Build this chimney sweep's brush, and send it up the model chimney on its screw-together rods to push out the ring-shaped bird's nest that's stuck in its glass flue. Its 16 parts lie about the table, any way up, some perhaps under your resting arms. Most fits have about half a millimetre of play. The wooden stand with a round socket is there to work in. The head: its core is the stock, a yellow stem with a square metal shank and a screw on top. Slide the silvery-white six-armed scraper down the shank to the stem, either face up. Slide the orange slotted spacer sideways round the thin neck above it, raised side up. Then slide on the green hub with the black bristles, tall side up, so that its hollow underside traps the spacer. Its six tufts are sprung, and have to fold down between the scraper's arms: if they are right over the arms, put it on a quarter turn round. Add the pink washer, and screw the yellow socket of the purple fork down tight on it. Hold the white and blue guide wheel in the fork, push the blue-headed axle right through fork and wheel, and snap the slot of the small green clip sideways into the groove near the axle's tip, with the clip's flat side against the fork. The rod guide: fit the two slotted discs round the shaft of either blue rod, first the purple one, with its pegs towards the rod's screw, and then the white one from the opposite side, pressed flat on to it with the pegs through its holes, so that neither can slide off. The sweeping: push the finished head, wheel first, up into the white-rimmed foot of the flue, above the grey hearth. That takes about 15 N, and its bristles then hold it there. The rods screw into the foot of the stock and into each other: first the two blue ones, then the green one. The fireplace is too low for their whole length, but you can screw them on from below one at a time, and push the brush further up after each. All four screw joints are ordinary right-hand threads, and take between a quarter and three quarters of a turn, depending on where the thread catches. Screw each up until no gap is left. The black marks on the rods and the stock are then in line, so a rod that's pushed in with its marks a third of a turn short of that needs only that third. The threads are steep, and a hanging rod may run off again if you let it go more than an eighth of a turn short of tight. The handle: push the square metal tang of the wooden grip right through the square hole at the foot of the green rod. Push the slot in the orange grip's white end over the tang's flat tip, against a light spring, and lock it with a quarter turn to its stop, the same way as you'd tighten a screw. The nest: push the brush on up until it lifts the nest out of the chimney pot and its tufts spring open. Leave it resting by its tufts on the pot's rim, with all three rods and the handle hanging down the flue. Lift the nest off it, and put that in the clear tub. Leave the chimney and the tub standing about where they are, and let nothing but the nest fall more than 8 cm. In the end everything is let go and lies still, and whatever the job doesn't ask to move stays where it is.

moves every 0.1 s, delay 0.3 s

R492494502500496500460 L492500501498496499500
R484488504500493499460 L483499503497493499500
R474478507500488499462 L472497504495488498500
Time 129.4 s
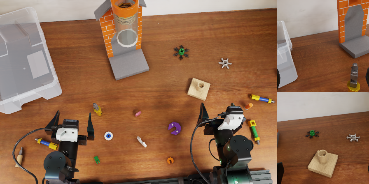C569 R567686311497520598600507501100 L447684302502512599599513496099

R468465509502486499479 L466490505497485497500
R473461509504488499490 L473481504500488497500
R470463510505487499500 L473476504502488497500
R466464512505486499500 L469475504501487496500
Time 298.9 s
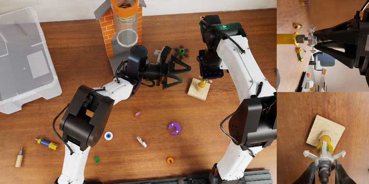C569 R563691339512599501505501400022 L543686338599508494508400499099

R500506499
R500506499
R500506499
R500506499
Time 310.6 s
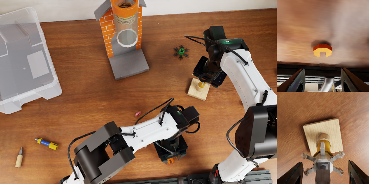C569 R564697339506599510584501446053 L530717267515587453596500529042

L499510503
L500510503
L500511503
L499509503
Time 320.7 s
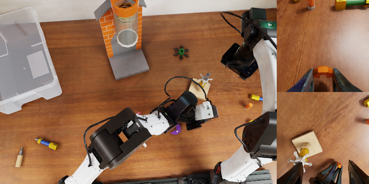C569 R582678338509599509572500431053 L570720309585552510511501401023

L501509498
L501508498
L501506498
L501504498
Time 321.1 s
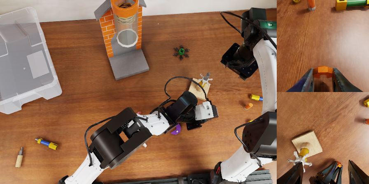C569 R582678338509599509572500431053 L570720309586551510511501401023

L501502498
L501502498
L501502498
L501503498
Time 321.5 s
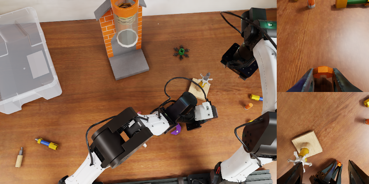C569 R582678338509599509572500431053 L570721309586551510511501401023

L501502498
L501502498
L501502498
L501502499
L501502499
L501502499
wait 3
L501501499
L501503500
L501502500
hold
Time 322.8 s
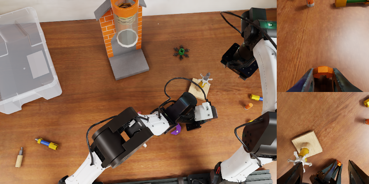C569 R582678338509599509572500431053 L570722309585551509510501401023

hold
hold
L500501500
L500503501
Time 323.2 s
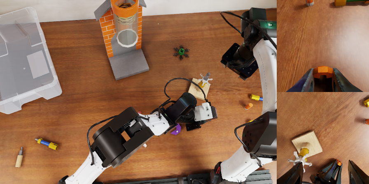C569 R582678338509599509572500431053 L570723309586551509510500401023

L500503500
L500503500
L500503500
L500503500
L500503500
L500503500
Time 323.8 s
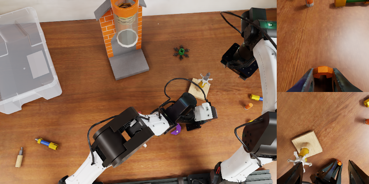C569 R582678338509599509572500431053 L571723309586550509510501400023

L499503501
L499502501
L500502500
L500503500
L500503500
L500503500
L500502500
L499500501
L499498501
L500498501500500500518
L500498500500500500518
L500498500500500500510
L500497500
L500497500
L500497500
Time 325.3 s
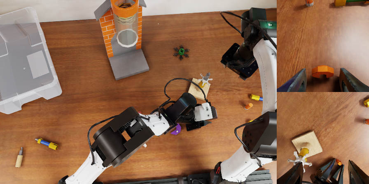C569 R582678338509599509572500431053 L571723309586550509510501400040

L500497500
L500497500
L500497501
L500497500
L500497500
L500497500
L500497501
L500497501
L500497500
L500497500
L500497500
L500497500
L500497500
R499506495499503504495 L494487500
R499511490498506507495 L488477499
R496519483496510511495 L478468495
R492525478494513514495 L470460494502500497500
R490519480496512512495 L475460496503500496500
R489516479497514514500 L476470493503501497500
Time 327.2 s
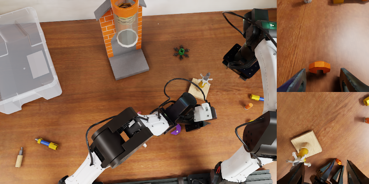C569 R583681336505600506569501428048 L567722307584554507510498401040

R487516476497516516500 L474483488502501498500
R485517472496518517500 L474491486
R483518471495519518500 L479490490502501497500
R481517472495520518500 L488486496504501496500
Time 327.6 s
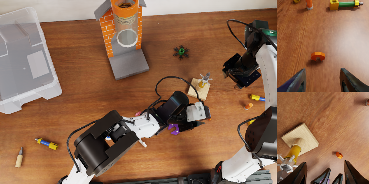C569 R582688331496600499561502421043 L560714305585552508510499401040

R480515472495520519500 L494485499504500496500
R479513473495520519500 L498486501504500497500
R478512473495520518500 L498486501503500497500
R478513475495520518500 L498486501503500497500
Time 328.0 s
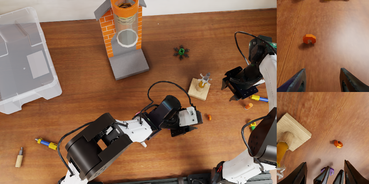C569 R580695322479598494544504410043 L554715302584553507510497401040

R478513476494520517500 L498486501503500497500
R481515482496516514500 L498486501503500497500
R484515487497512511500 L498487501503500497500
R487514491498509508500 L498487501503500497500
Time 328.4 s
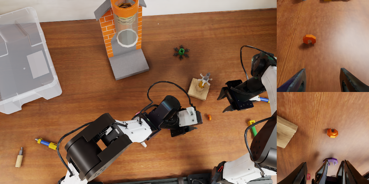C569 R576701313463592492525502403043 L554715301584553507510498401040

R489512492499507507500 L499489502503500497500
R490509492499505505500 L499492502502500498500
R491508493498504504500 L499493501
R493508494498503503500 L499492501
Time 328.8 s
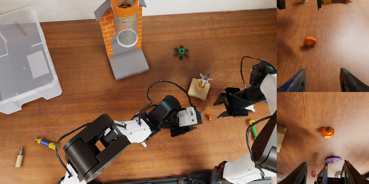C569 R573707310454589494515501401043 L554714301585552508510498400040

R493510494499503503500 L499493501
R493512493498502504500 L499493501
R492512492497502504500 L499492501
R493510493497502504500 L498492501
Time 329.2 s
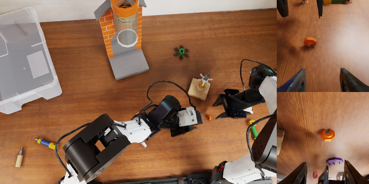C569 R573709310453588496512502401043 L554714301585552508510499400040

R493508493497502503500 L499493501
R493506493498502503500 L499492501
R493506493498502503500 L499492501
R493505492497502503500 L499492501
